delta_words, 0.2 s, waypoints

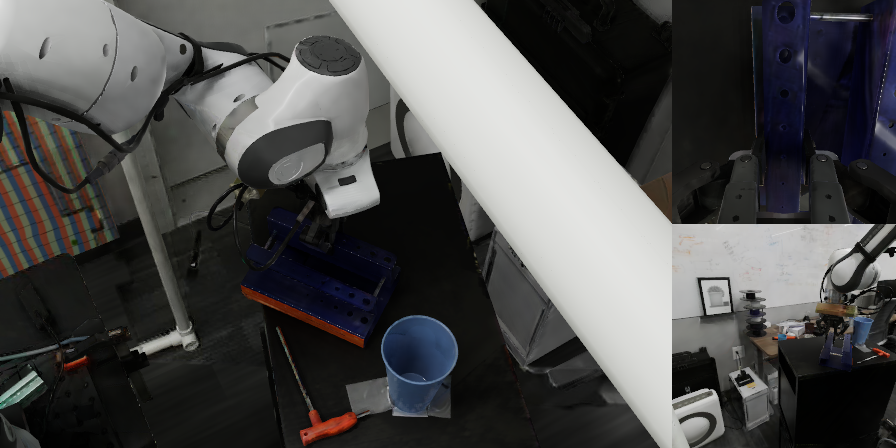R -7 959 637, 0 100 -1, -43 -1 -90, 27. Camera 1035, 0 82 57, 100 0 0

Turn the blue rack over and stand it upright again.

R right 3 up 10 away 4 tipaway 0 close 27
